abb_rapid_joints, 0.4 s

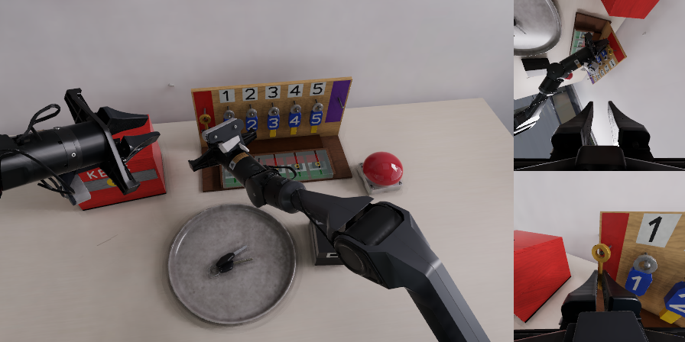R joints 27 150 -110 10 -25 -9, 596 70 101, 86 48 -17, 49 -87 0, 7. L joints -1 89 -68 -70 46 -68, 411 151 309, 62 -68 -41, 78 48 40, 25. Camera 14 24 698, 61 -7 -79, -12 -99 0
T_ROB_R: MoveAbsJ [27.1,149.6,-109.9,10.5,-24.9,-8.8], vmax, fine, tool0;
T_ROB_R: g_MoveTo 6.6;
T_ROB_L: MoveAbsJ [-1.2,88.9,-68.4,-69.9,45.9,-68.4], vmax, fine, tool0;
T_ROB_L: g_MoveTo 25.2;

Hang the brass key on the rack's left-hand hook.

T_ROB_R: MoveAbsJ [26.3,151.8,-114.6,9.7,-22.1,-8.6], vmax, fine, tool0;
T_ROB_R: g_MoveTo 0.0;
T_ROB_L: g_MoveTo 25.3;
